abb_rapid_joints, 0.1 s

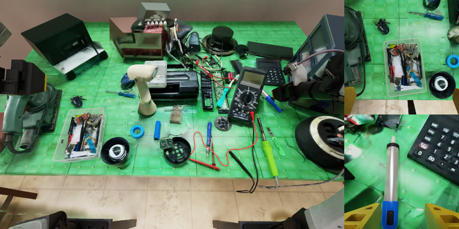R joints -24 117 78 -17 -28 -41, 482 -418 67, 66 23 -72, 41 -91 7, 42. L joints 13 78 98 -83 7 12, 283 339 306, 48 0 -88, -1 -100 0, 94. Camera 53 3 550, 54 2 -84, 1 -100 -1
T_ROB_R: MoveAbsJ [-24.3,116.6,77.9,-16.7,-28.2,-41.0], vmax, fine, tool0;
T_ROB_R: g_MoveTo 42.1;
T_ROB_L: MoveAbsJ [13.5,77.9,98.4,-82.5,7.0,12.4], vmax, fine, tool0;
T_ROB_L: g_MoveTo 94.0;

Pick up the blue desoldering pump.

T_ROB_R: MoveAbsJ [-24.0,119.3,76.3,-16.2,-27.6,-40.0], vmax, fine, tool0;
T_ROB_R: g_MoveTo 41.6;
